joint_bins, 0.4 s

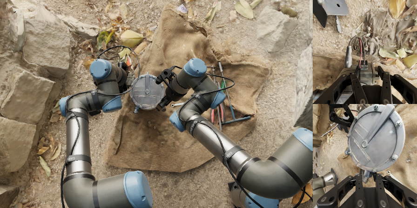R joints -61 -111 -108 -51 124 -2, 482 -23 106, -24 49 -84, 43 -72 -54, 34. L joints -91 -121 -93 -56 77 -74, 640 97 73, 0 -22 -98, 96 -28 7, 62. Camera 352 33 1439, 11 -3 -99, -25 -97 0

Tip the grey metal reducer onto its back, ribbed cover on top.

128 128 128 128 128 128 15 128 129 127 128 128 128 81
